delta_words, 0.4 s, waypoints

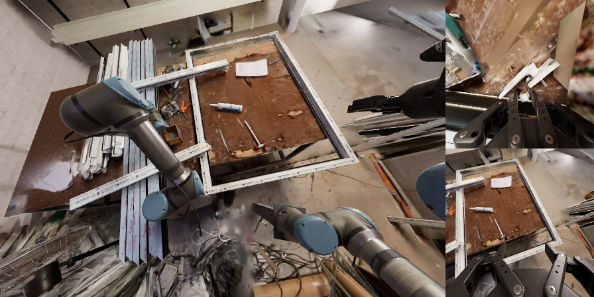R 401 337 240, 7 87 48, 99 -1 -12, 87. L -579 885 536, -21 98 4, 30 10 -95, 34. Camera 904, -7 93 36, 100 8 0

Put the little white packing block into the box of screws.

L left 1 down 1 close 3
